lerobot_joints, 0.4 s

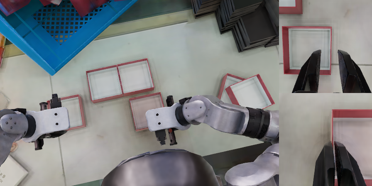R joints -30 -56 47 -40 25 48 36, 157 -32 34, -2 64 -77, 100 0 -3, 2. L joints -43 97 -53 -20 -32 11 -58, 200 188 75, 0 -42 -91, -100 2 -1, 22. Camera 105 16 708, 22 -5 -98, -21 -98 0
{"right_j1.pos": -30.2, "right_j2.pos": -55.9, "right_j3.pos": 47.0, "right_j4.pos": -39.5, "right_j5.pos": 25.4, "right_j6.pos": 47.6, "right_j7.pos": 36.2, "right_grip.pos": 3, "left_j1.pos": -42.5, "left_j2.pos": 97.2, "left_j3.pos": -52.7, "left_j4.pos": -19.8, "left_j5.pos": -31.6, "left_j6.pos": 10.8, "left_j7.pos": -57.9, "left_grip.pos": 27}

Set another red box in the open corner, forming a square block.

{"right_j1.pos": -32.2, "right_j2.pos": -54.1, "right_j3.pos": 47.9, "right_j4.pos": -34.9, "right_j5.pos": 24.0, "right_j6.pos": 44.9, "right_j7.pos": 37.6, "right_grip.pos": 1, "left_j1.pos": -42.3, "left_j2.pos": 97.3, "left_j3.pos": -52.9, "left_j4.pos": -19.5, "left_j5.pos": -32.1, "left_j6.pos": 11.2, "left_j7.pos": -58.2, "left_grip.pos": 27}
